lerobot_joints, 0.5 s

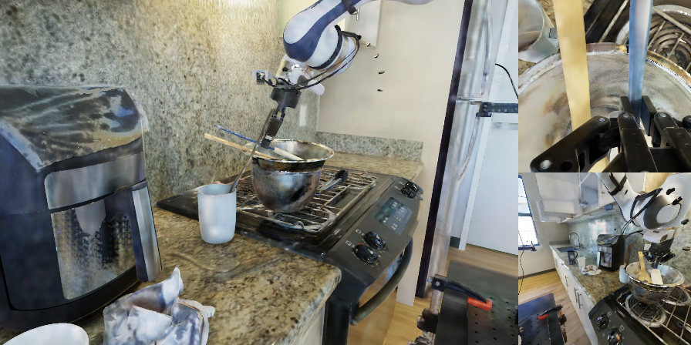R joints -55 22 38 -108 2 140 124, 663 -184 212, 32 17 -93, 53 -85 3, 15. Camera 209 551 355, 52 -81 -25, -84 -55 2
{"j1.pos": -55.0, "j2.pos": 22.0, "j3.pos": 38.5, "j4.pos": -108.3, "j5.pos": 2.4, "j6.pos": 140.5, "j7.pos": 124.1, "grip.pos": 17}

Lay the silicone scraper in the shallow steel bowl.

{"j1.pos": -55.0, "j2.pos": 22.0, "j3.pos": 38.3, "j4.pos": -108.7, "j5.pos": 2.4, "j6.pos": 141.5, "j7.pos": 124.1, "grip.pos": 4}
